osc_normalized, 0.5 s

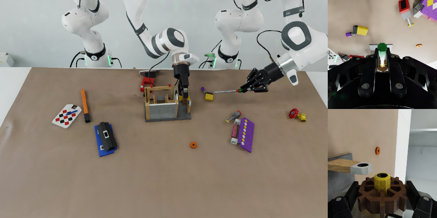R 450 93 100, 92 7 -38, 38 2 92, 76. L 421 366 144, 6 -70 -71, 100 8 0, 17. Camera 1073 -34 853, -60 3 -80, 2 100 3

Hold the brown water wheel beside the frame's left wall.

[0.000, -0.001, -0.025, 0.000, 0.000, 0.000, 0.20, 0.000, 0.000, 0.000, 0.000, 0.000, 0.000, 1.00]
